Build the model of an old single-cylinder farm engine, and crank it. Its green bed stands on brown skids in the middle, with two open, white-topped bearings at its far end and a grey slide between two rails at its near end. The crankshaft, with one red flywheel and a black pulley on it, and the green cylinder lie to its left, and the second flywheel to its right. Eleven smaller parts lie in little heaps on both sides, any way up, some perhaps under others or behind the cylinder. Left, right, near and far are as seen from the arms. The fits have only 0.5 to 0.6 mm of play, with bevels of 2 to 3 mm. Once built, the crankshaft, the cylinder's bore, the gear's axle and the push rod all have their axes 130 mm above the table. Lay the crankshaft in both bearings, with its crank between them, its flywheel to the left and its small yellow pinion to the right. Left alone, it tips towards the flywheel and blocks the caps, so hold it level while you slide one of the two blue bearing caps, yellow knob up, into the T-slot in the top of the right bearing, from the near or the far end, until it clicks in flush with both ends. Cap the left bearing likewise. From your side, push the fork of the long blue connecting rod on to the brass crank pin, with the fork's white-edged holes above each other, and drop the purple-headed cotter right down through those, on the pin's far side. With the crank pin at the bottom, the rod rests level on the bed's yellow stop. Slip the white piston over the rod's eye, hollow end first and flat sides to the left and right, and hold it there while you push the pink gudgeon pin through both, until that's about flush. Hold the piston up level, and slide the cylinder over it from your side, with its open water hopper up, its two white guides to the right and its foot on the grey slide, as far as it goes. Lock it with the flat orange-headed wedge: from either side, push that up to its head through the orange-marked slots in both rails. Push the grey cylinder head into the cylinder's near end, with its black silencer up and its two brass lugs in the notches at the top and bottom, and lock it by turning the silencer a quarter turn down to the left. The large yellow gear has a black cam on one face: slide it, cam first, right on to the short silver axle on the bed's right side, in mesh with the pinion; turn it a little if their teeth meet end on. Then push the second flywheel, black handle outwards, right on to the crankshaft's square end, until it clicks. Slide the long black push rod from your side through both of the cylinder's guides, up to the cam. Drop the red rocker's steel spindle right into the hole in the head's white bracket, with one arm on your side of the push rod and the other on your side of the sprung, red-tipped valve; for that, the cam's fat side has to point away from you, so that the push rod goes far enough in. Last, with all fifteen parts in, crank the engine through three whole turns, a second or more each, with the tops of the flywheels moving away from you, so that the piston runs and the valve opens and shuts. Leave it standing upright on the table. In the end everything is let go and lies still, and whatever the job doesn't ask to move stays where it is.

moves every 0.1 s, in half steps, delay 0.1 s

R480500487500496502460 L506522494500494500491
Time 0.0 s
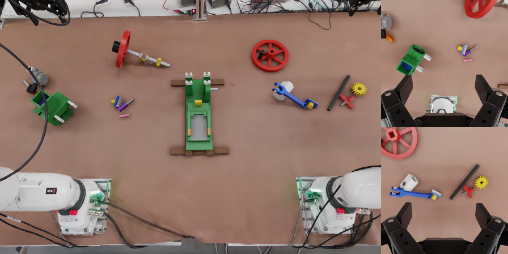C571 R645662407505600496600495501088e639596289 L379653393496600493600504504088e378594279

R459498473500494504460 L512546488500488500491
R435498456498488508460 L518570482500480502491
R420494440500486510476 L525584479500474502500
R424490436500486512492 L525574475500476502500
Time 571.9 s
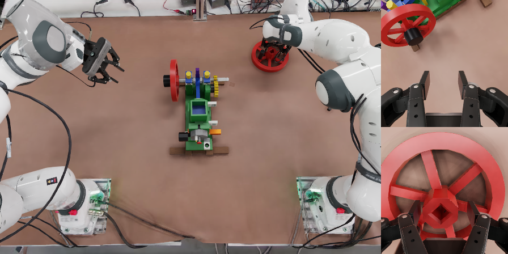C571 R597754437501600499592499462067e610637330 L427689366542591500454521414043e389593251

R492502502
R494502502
R494502502
R494502500
R494504500
R494504500
R496502502
R496502502
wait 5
R498502500500500502460
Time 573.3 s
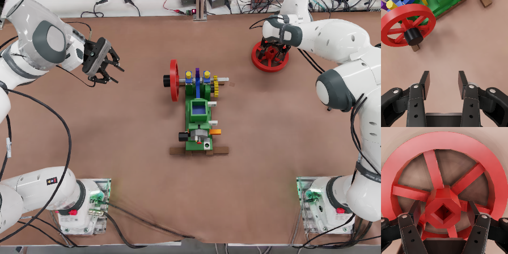C571 R597755437500600499592500462067e610637330 L427689366542591500454521414043e389593251

R498500500500500502460
R498500500500500500460
R498500500500498500460
R500500498500498500460
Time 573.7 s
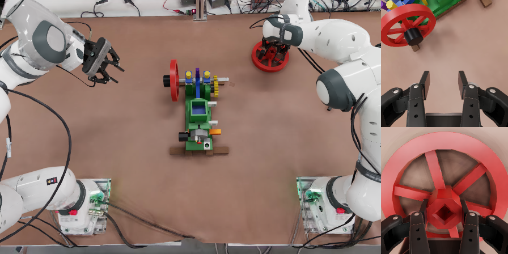C571 R597755438499600499592500461045e610637330 L427689366542591500454521414043e389593251

R500500498500498500460
R500500498500498500460
hold
hold
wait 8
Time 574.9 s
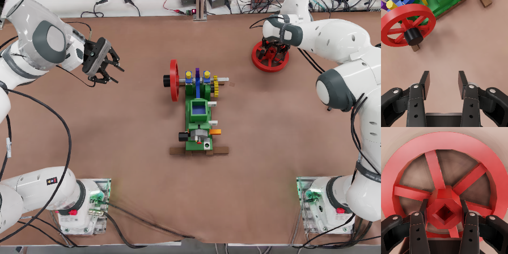C571 R597755438499600499592500462045e610637330 L427689366542591500454521414043e389593251

R500490498
R500478498
R500462498
R500444498
R498424496496510504490
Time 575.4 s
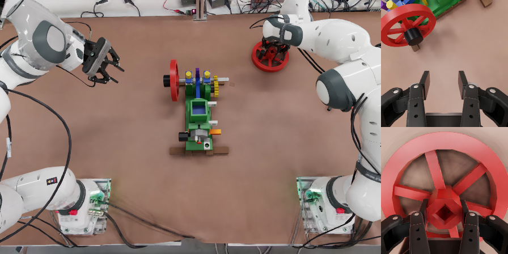C571 R596754438499600499592501462045e611636330 L427689366542591500454521414043e389593251

R498406494492520506490
R496396486484534512490
R492396482480544513490
R491406478478550515490
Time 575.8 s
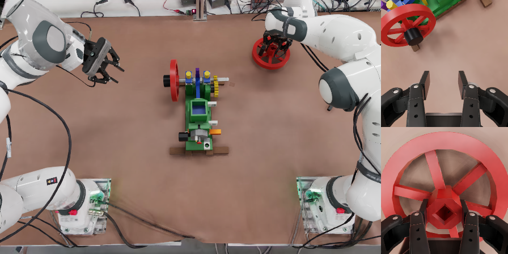C571 R595744437493600493587502450045e612634330 L427689366542591500454521414043e389593251

R491416478478552515490
R487428476476552513490
R485434474474552513490
R483440474472552513490
